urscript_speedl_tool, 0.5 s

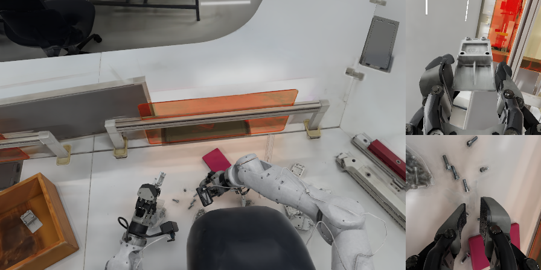R -16 1165 434, -65 76 4, -41 -39 82, 16. L -179 978 361, 34 -26 90, 18 96 21, 48. Camera 1257, -2 87 50, 100 2 0

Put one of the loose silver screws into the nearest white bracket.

speedl(in_tool([-0.033, -0.008, 0.046, 0.17, -0.20, -0.21]), a=5) # right
rq_move(222) # right
speedl(in_tool([0.000, -0.001, 0.000, 0.00, 0.00, 0.00]), a=5) # left
rq_move(246) # left
